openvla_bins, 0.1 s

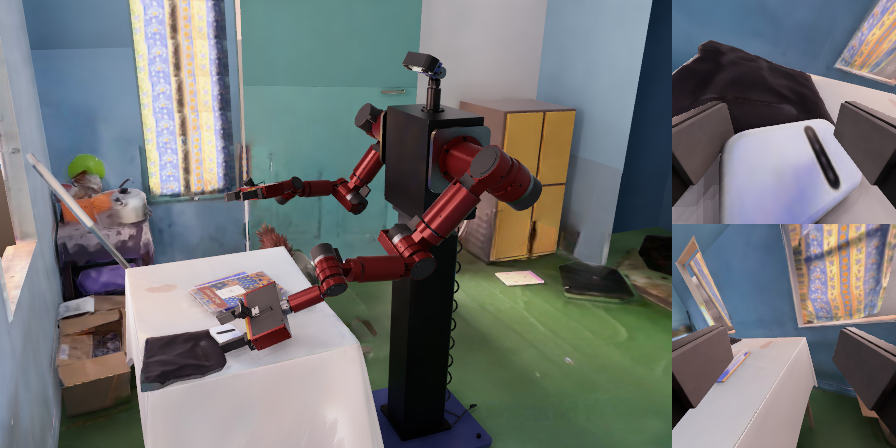R -329 -90 1957, -67 20 -72, -73 1 68, 78. L -256 250 1367, -92 39 1, -23 -59 78, 77. Camera 740, 0 -94 -34

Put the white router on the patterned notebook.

128 128 128 128 128 128 255 130 127 132 128 128 128 255
